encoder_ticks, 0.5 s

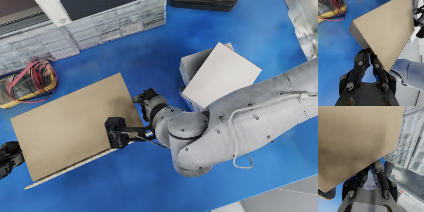R joints -163 66 146 -119 -41 26 56, 414 -13 155, 63 25 -74, 77 -7 63, 0. L joints 90 -34 -96 -102 -5 -23 -69, 370 295 168, 27 -70 -66, -47 -70 54, 0. Camera 230 0 887, 20 -6 -98, -30 -95 0
193,2799,3712,695,1582,2340,2683,0,3073,1666,960,889,1994,1791,1258,0

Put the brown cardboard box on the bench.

137,2903,3595,790,1589,2431,2567,0,3042,1595,1061,995,2089,1699,1326,0
